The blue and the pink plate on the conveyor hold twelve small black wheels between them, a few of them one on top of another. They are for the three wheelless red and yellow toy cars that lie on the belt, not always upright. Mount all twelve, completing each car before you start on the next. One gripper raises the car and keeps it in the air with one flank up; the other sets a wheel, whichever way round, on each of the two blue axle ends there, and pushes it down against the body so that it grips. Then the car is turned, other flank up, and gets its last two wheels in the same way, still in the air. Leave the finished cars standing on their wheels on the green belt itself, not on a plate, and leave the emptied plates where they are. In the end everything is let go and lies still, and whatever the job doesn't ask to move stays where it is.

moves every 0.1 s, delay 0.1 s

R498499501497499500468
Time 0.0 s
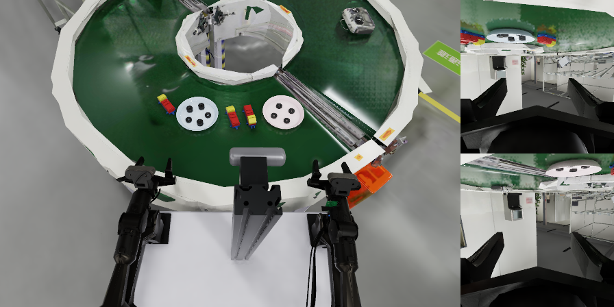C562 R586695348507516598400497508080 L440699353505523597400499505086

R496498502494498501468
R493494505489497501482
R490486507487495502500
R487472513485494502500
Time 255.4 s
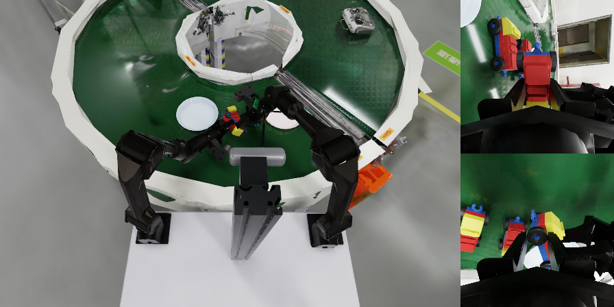C562 R515707390462591517426481435027 L506710395571525566531405503031

R502497498 L503490501502500497490
R503490500 L503491501502500497490
R503490500 L503491501502500497490
R503492499 L502493501
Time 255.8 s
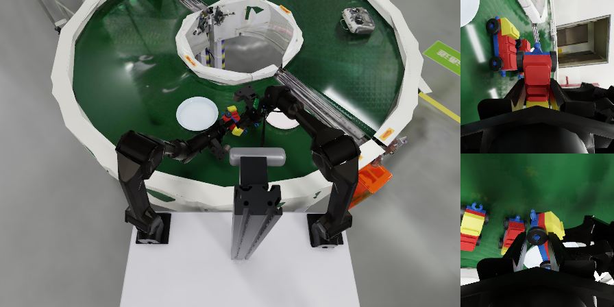C562 R515706391462591516427481435027 L506709395571523566529404501031

R502496499 L502497500
R502498499 L501498500
R502498499 L501498500
R502498499
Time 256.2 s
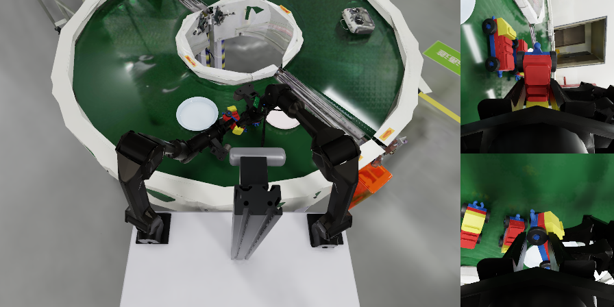C562 R515705391462591516427481434027 L506708395571522566528404501031

R502498499
hold
hold
hold
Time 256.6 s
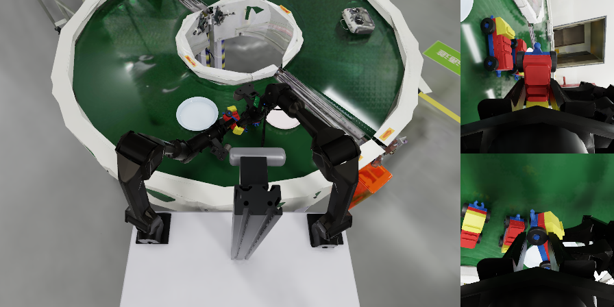C562 R515705390463591516427482434027 L506708395572522566528404501031

hold
R500500500500500500517
R500500500500500500517
R500500500500500500511 L499502501
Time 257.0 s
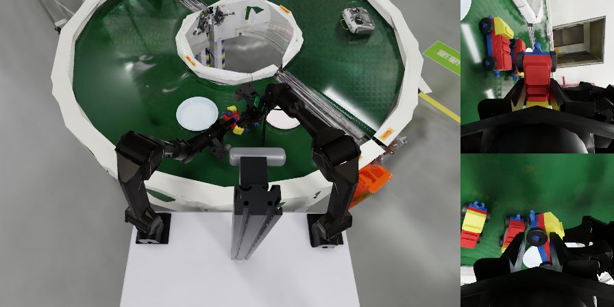C562 R515705390463591516427482434041 L507707395572521566528404501031

L499502501
L499502500
L499502500
L499502500
L499502500
R503491500 L499502500
R505481500
R508472500 L490503505494495500490
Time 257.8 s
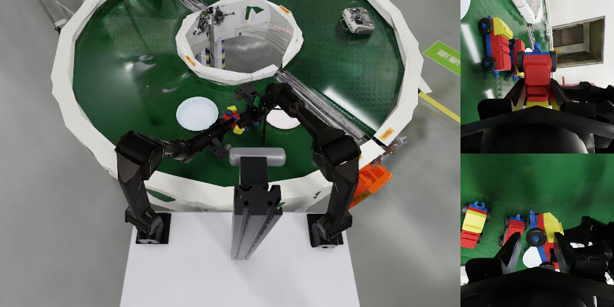C562 R516703389463592514428481434042 L507706395572519567526404500031

R511465503 L479506508487490499490
R520469508 L470511511481486499490
R526475511503502501500 L466515513478483499490
R529485517504502501500 L464517513477482498490
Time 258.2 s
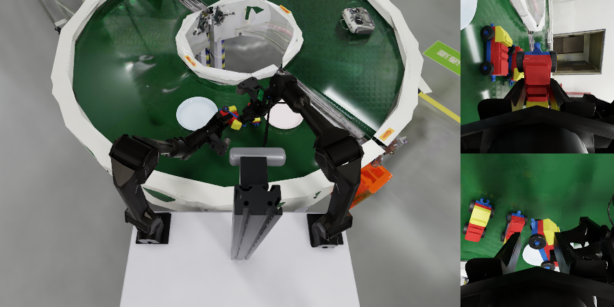C562 R521696391463592514427481435042 L500704399564527572521404517031

R529492521504502501500 L464518512477482497490
R518500527507506499500 L465518511477482497490
R508506531509510498500 L465518510478482496490
R499514538510513497500 L467517509479482496490
